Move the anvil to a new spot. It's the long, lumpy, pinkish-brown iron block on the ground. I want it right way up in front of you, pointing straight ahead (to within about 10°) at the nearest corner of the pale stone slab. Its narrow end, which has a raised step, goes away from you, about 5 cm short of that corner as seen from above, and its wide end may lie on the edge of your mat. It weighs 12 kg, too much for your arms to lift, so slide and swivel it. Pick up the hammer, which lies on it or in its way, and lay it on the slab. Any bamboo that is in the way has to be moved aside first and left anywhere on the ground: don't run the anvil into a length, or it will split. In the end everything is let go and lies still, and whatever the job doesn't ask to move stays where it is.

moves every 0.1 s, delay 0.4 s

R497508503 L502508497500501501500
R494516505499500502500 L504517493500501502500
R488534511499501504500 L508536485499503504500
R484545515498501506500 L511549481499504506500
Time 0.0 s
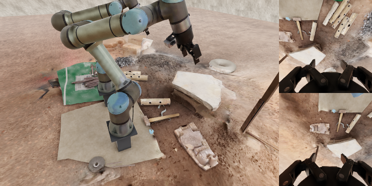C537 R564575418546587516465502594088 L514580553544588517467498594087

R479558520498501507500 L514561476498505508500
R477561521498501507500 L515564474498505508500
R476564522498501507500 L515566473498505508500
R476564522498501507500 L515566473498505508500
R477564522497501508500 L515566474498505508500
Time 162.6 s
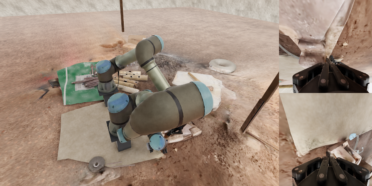C537 R542722399525582552475454585000 L549711407439574471539496408000

R498500503 L499500503
R499500502 L499500503
R498500502 L499500503
R498500502 L499500503
R498500502 L499500503
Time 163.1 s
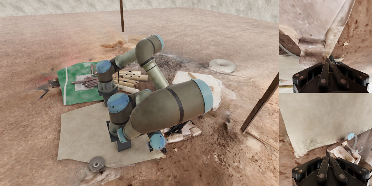C537 R541722400524581553477452585000 L549711408439574471539496408000

R499500503 L499500503
R499500502 L499500503
R499500502 L499500503
R499500502 L499500503
R499500502 L499501503
R498499504 L499500504500501500500
R498498506501500501500 L498499504
R497498508501500503500 L498499506501502500500
R496498509502501504500 L497499507501502500500
R496499509502501504500 L497499507501503499500
R496499508502501503500 L497499506
R495500508501501503500 L497499507501502499500
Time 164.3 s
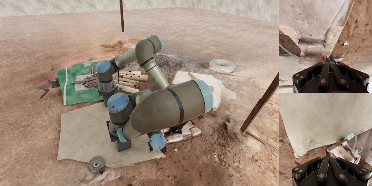C537 R541722400524582553477452585000 L549711408439574471538496408000

R500500500500500500500 L500500500500500500500
R500500500
R504499492 L503500494
R504501494 L502499496
R503500494 L502500496
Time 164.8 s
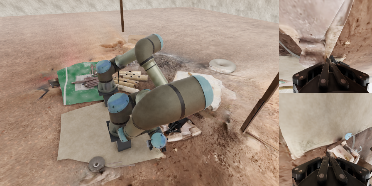C537 R540721402522582553480450585000 L548711410439574474535496406000

R501500497 L501500498
R501500497 L501500498
R501500497 L501500498
R501500498
hold
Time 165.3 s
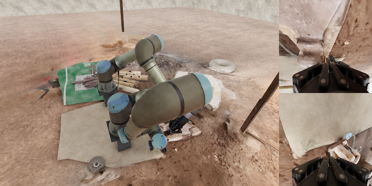C537 R541721401522582554479450584000 L549711409438574473535496407000

hold
hold
R499504500 L499503501
R498508502 L499507502498500500500
R496511504501500500500 L498510503
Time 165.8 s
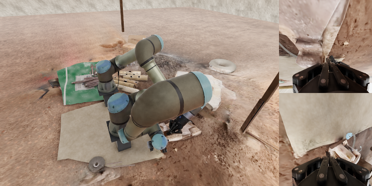C537 R541721400522582554479450584000 L549711408438574473535496407000

R497510504 L498510504
R498506504 L498506504
R499502503 L499502504
R499499504 L499500504
R498498504 L499499504
R498498505 L499498504
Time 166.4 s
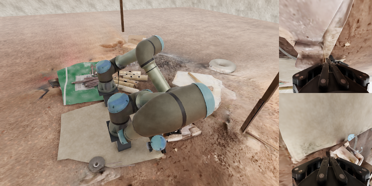C537 R540725401522581554479450584000 L548714409438574472535494407000

R498498504 L499498504
R499498504501500501500 L499498505
R498498505 L499498506500501500500
R498498506501500503500 L498498507
R497498506501501503500 L498499507501502500500
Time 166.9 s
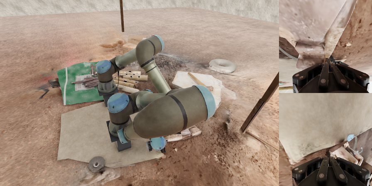C537 R540725402522581554479450584000 L548714409439574472535494407000

R497498507502501504500 L497499508
R497499506501501503500 L497499507501503499500
R496499507501501503500 L497499508
R497499506501501503500 L498499507501502500500
R496499507501501503500 L497499508502502500500
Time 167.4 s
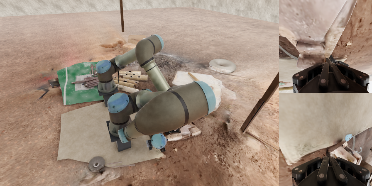C537 R539724404520582554481449584000 L547713411438574472534493406000

R497499507501501503500 L497499508502502500500
R497500507501501503500 L498499507502502499500
R497499507502501503500 L497500508501502500500
R497499507501501503500 L497500508501502500500
R497499506501501503500 L497499507501502500500
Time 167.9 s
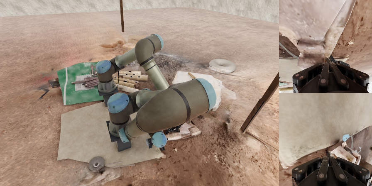C537 R538723406517582555485447584000 L547713413438575475531494405000

R497499507501501503500 L497499508502502500500
R497499507502501504500 L497499508502503500500
R497499507501501503500 L498499508
R497499507501501503500 L498500508
R497499506 L498500507501502500500
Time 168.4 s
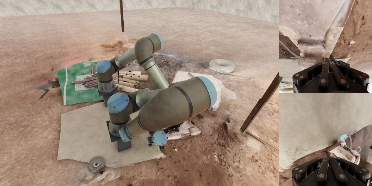C537 R538723408515582555489446583000 L546712414438575477529494404000

R497499506501501503500 L498500507
R498500505 L498500505
R498500504 L499500504
R499500502 L499500504
R499499502 L499500504
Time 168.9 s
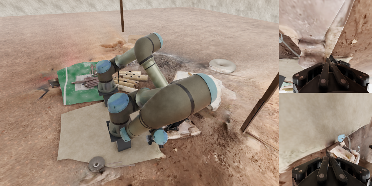C537 R537723410513582556492445583000 L545712416438576480526495403000

R499499502 L499500503
R499500502 L499500503
R499500502 L499500503
R499500502 L499500503
R499500502 L499500503
